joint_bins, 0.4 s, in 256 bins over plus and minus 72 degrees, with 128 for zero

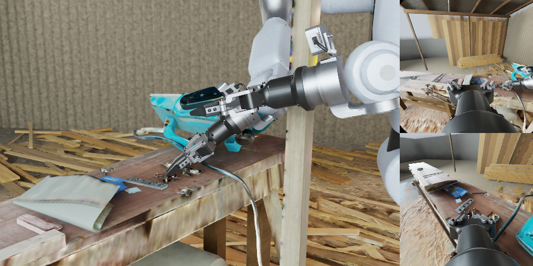R joints -157 -69 86 103 110 14 49, 550 40 24, 75 27 -60, 34 -94 0, 18. L joints 100 -61 -73 -136 -39 34 22, 419 333 242, 93 -25 -27, -26 -96 -3, 90. Camera 259 1249 448, 17 -95 -26, -98 -18 0

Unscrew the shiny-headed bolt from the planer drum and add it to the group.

142 136 126 154 131 132 141 51 128 128 128 128 128 128 128 255
